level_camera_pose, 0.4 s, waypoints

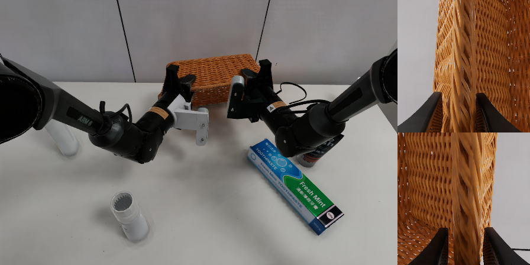R 120 372 501, -32 6 95, -1 -100 6, 24. L -15 371 472, 43 6 90, 3 100 -8, 23. Camera 531, 1 76 65, 100 -1 0
R530593375468506595499400506024 L496593368543506590503600492023

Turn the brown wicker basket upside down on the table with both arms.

R530604366468536587495407537075 L496604361543532585504593463075
